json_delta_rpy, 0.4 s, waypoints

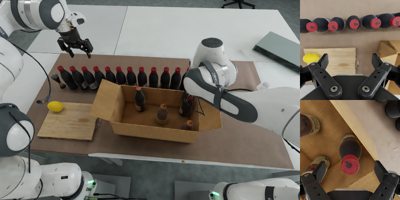R 438 -178 198, 0 0 -100, 75 -66 0, 88. L 556 399 333, -1 1 -100, -2 -100 -1, 87. Camera -7 -3 871, 52 5 -85, 7 -100 -1

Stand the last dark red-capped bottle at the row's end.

{"right": {"position": {"x": 0.0, "y": -0.1, "z": 0.2}, "rotation": {"roll": -0.1, "pitch": 0.4, "yaw": -0.1}, "grip": 0.50}, "left": {"position": {"x": 0.1, "y": 0.2, "z": 0.1}, "rotation": {"roll": 0.0, "pitch": -0.3, "yaw": 0.3}}}
